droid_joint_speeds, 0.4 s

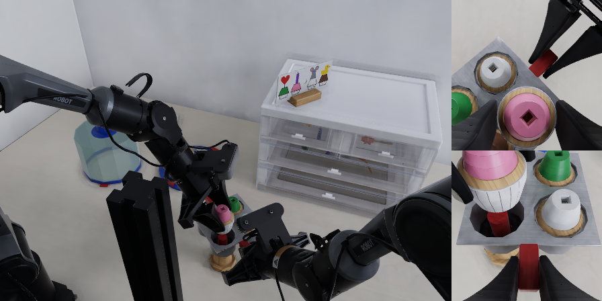R joints 45 97 -24 0 -29 0, 217 -16 76, 47 60 -64, 79 -61 0, 15. L joints -36 91 -48 -40 38 80, 232 45 130, 7 -51 -86, -99 -13 0, 44. Camera -199 -140 657, 72 30 -62, 38 -93 0

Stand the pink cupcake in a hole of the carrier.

[0.00, 0.00, 0.00, 0.00, 0.00, 0.00, 1.00, 0.28, 0.02, -0.35, 0.16, 0.36, -0.10, 0.56]
